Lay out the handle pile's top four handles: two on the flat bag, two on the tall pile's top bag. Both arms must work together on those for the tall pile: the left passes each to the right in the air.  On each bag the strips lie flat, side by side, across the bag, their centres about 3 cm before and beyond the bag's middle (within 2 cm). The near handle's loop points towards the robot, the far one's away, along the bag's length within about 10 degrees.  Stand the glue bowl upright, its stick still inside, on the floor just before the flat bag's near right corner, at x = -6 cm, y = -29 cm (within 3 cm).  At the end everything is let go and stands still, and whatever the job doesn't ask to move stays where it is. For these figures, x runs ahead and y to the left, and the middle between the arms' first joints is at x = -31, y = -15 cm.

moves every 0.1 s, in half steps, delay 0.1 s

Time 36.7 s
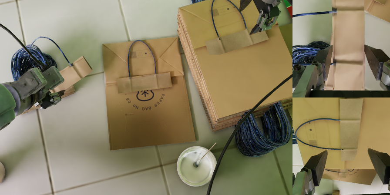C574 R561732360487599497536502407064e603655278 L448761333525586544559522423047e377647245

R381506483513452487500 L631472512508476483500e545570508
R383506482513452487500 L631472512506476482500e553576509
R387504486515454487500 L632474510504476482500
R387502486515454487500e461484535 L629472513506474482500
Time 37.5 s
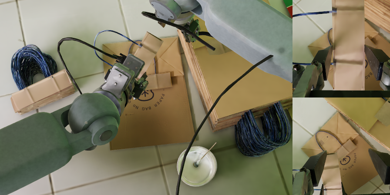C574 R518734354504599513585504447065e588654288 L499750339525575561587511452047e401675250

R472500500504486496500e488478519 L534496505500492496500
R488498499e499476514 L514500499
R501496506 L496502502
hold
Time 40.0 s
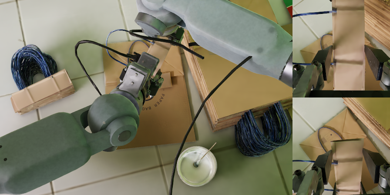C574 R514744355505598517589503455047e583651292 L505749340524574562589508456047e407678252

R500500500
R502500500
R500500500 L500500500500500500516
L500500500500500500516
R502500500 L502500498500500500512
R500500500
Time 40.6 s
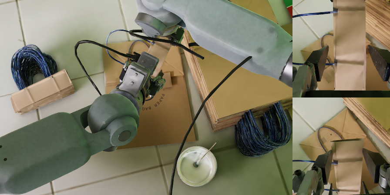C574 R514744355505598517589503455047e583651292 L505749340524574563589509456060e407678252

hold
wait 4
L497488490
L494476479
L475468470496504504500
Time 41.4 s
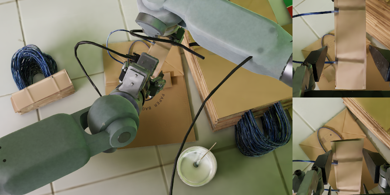C574 R514744355505598517589503455047e584651292 L504748339523574563589509456062e406677252

Re499482510 L461466462493508507500e449452514
R508490499500490498500e513470509 L422486475484516519500e433426532
R520478502502478496500 L395508487475524528500
R532464499502462498500 L368520498471526534500
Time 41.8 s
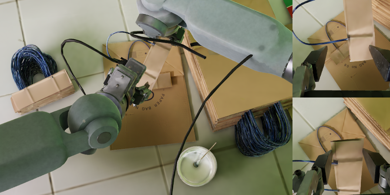C574 R515743354505598517591502460047e585648293 L493746332521582552584512447062e396666256

R539454495502452498500 L364528498469526533500e456312615
R543450496504448496500 L351528509473528538500
R537452493504446496500 L348530513472528540500
R538472483500446498500 L355538507473524538500e550360591
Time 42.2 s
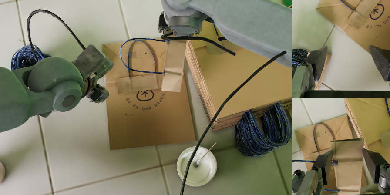C574 R522735354502598520599501488047e595641291 L471751329512594531570515430062e389638271

R540486479496446498500 L358540514475524536500
R544498474494448497500e538402503 L360542514475522534500
R542502476494448499500e510332527 L364544512475520532500e570464552
R556500479497448494500 L392534513482516524500
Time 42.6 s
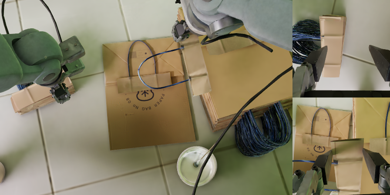C574 R528731350492598518594502533047e605626290 L442761328491599507550511414062e401618288

R566500480497448492500 L418522515488512519500
R555504473494448495500e477398508 L459510508495506510500
R554504475494448495500e484430501 L485502507e536480519
R548508480493450491500 Le540474522
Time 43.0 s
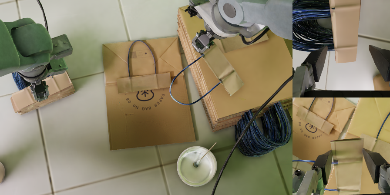C574 R538732346489599512573500568047e601601293 L429765329481598501542509410062e409616293

R538512481489452489500 L492496505
R527514488489452487500 L494498503
R525516494489454487500e421464531 Le531484513
R523518494487454485500e407466534 Le543478518
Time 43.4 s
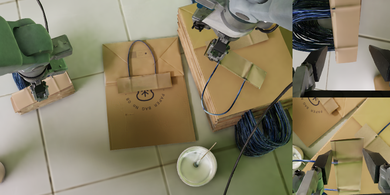C574 R544735341494600502542501591047e594595296 L429766330481598501542509410062e414613295

R530516497490452481500 L492496505
R528518496489452483500 L496498502
R523518492487452485500 Le537484513
R523518492487454485500 Le545482516
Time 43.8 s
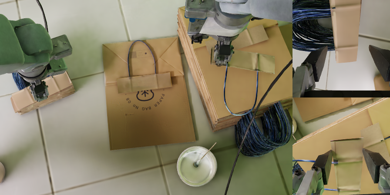C574 R547738340506600494506506600047e578592302 L429765330481598501542509410062e418611297

R525518494487454483500 L498498504
R521524494491462487500
R516528495493472489500e491534507
R516532495495486493500e516544505 Le529490511
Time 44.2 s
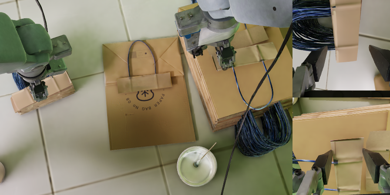C574 R551743339519598491475514596047e567595304 L428765330480598501542509410062e421609298

R502536496 Le531490511
R504528498
R506522501
R504510502500500500514e516518499
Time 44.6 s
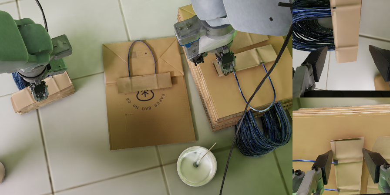C574 R551750338521597490472516595047e569602305 L429765330480598501542509410062e425608299

R504502502500500500510e516512497
R504498498498504500507
R506496499
R506496501
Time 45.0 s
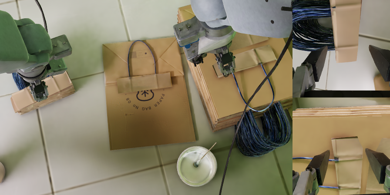C574 R551751338521597490471516595056e570604305 L429765330480598501542509410062e425607300

R504498500
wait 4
R500484500 L500510502504498502500
R500468500 L500518502506498505500
R514444499499502510500 L502532498508498505500
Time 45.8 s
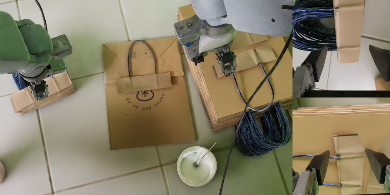C574 R552750338521597489472516595056e570604305 L428766331480598503543511410062e425608300

R529428494496502518500e589450472 L504540502510498505500
R559416493491506531500e633452450 L502538498506498503500
R567416488488508543500 L502530500
R571432494491508535500 L500520504
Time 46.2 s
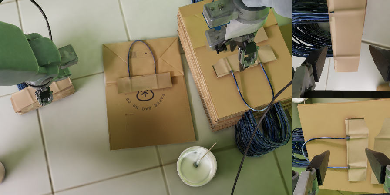C574 R560734337503599484472516595056e588594298 L429773331477597507543517412062e426615300

R553450497494504526500 L500514504
R522476500497502514500 L502508500
R508492505
R496498500
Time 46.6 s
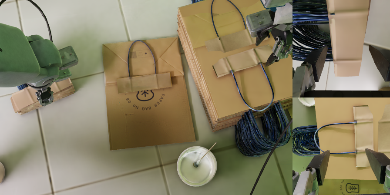C574 R569726336488597480473516595056e603591290 L429775331477597508544517412062e427617300

R496500500
R496500500
R496500500
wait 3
L500500500502500502495
L500500500502500502495
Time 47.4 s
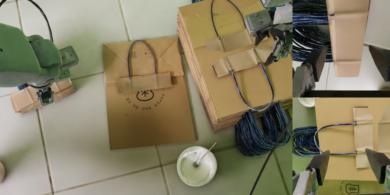C574 R569725336488597480473516595056e603591290 L429775331477597508543518412062e427617300

L500500496500500500492
L498500496498500500492
L498500500500500500492
L496500504502500500492
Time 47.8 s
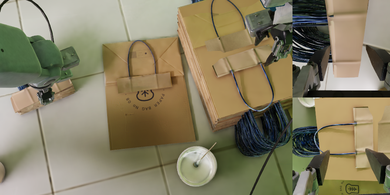C574 R569726336488597480473516595056e603591290 L429775331477597508543518412053e427617300

L498500502500500500492
L498500500500500500492
L498500500500500500492
L500500502500500500495
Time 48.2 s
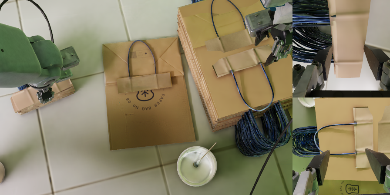C574 R569726336488597480473516595056e603591290 L429775331477597508543518412047e427617300

L500500500500500500495
L500500500500500500506
L500490500
L500478500
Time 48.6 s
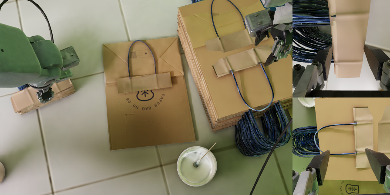C574 R569726336488597480473516595056e603591290 L429775331477597508543518412047e427617300

L502464500500498500500
L504456498500496500500
L520462498507484495500
L536472497511472489500
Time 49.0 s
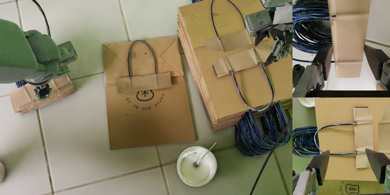C574 R569726336488597480473516595056e603591290 L429768332477597509546519414047e425611300

L551484490513462485500
L559488493516458483500e479498492
L565490494516456483500e481504492
L561490493516456483500
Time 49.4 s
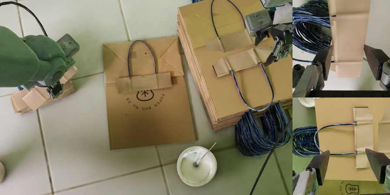C574 R569726336488597480473516595056e603591290 L438765331483598514571522433047e419610297

L565492494518456481500
L563494488516454483500
L565494488516454483500
L563492492516456483500
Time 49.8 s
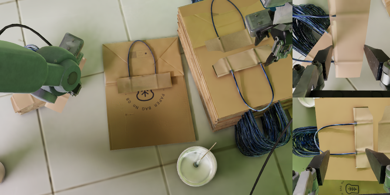C574 R569726336488597480473516595056e603591290 L449763331488597522591520464047e414613295

L561496487509454487500e487544491
L561500487503452488500e497552494
L567506492497450490500
L562506497495450492500
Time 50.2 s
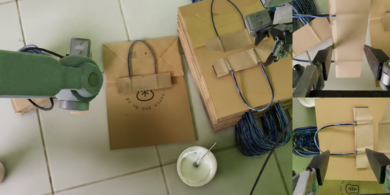C574 R569726336488597480473516595056e603591290 L461762329487596523599513500047e413622294

L564504504495450492500e515570493
L558506501495450493500e509582485
L562510497493448491500
L562510497493448493500
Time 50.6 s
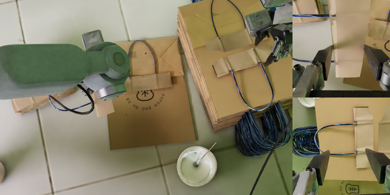C574 R569726336488597480473516595056e603591290 L471763329485598515595510531047e415633293

L562506501493448493500e529574485
L558506499493448493500e526584474
L561514493493446491500
L561514495493448489500
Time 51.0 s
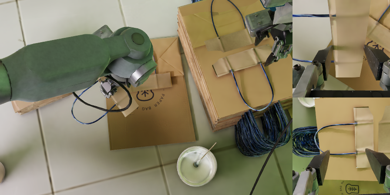C574 R569726336488597480473516595056e603591290 L484765328486599503574509567047e422648290

L548522498493450487500e525570468
L540532500493450485500e516582453
L541542490491446483500
L541542494493448483500
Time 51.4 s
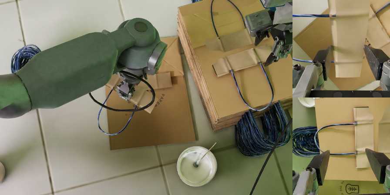C574 R569726336488597480473516595056e603591290 L493770327495600495546507589047e427661284

L538540497495450484500e519568447
L537540495495450484500e522576438
L541542488492450481500
L537540491493452483500
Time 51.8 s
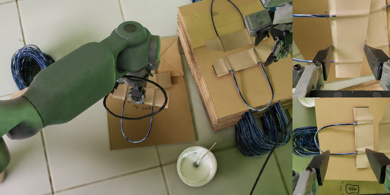C574 R569726336488597480473516595056e603591290 L501778327509599493512506599047e432674274

L525540494495464488500e533550449
L519542494497478492500e540546451
L515542491497488494500
L507540495
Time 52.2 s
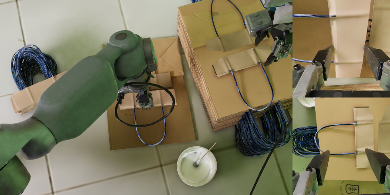C574 R569726336488597480473516595056e603591290 L505786327518598494490508599047e437682266

L500530498
L502524496e532516483
L504512498e527514484
L511504493
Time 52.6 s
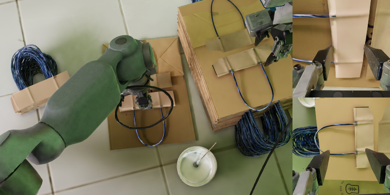C574 R569726336488597480473516595056e603591290 L505792327517598495490507599047e442684263

L504500498
L504498498
L504498498
L504498500
L504498500
L504500500
hold
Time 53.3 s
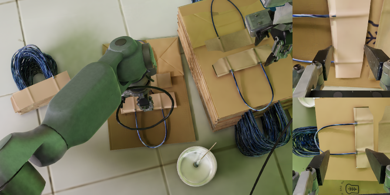C574 R569726336488597480473516595056e603591290 L505792327518598494489508599047e443685263

hold
hold
hold
L500500500500500500514
L500500500500500500512
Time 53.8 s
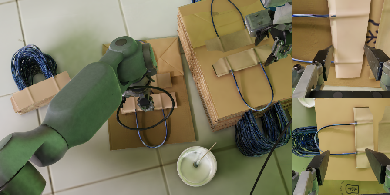C574 R569726336488597480473516595056e603591290 L506792327518598494489508599048e443685263

L500500500500500500508
hold
hold
hold
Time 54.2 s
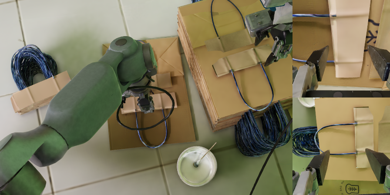C574 R569726336488597480473516595056e603591290 L506792327518598494489508599058e443685263

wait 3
L500486500
L500472500
L494450501500502500500
L490436501502504502500
L460432496505514507500e447496491
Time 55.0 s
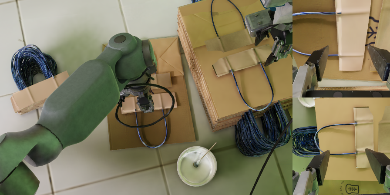C574 R569726336488597480473516595056e603591290 L505785326518598492490509599058e438684262

L437432486507524509500e429490488
L415436480509528511500
L408438478509532515500
L406436476509534515500
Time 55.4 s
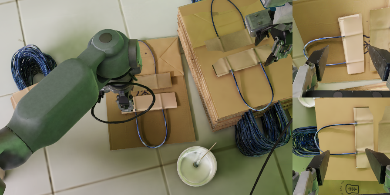C574 R569726336488597480473516595056e603591290 L490773323509599494505505600058e423681261

L404434477511536515500
L404436475511536515500
L408438476509534513500
L428450480507526511500
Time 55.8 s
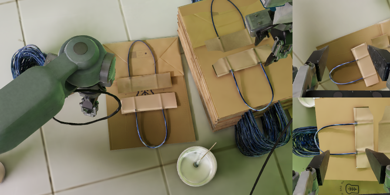C574 R569726336488597480473516595056e603591290 L468761318497600500529501596058e405673258

L447462485505518508500e446450499
L479482490502510504500e469466507
L490492499
hold
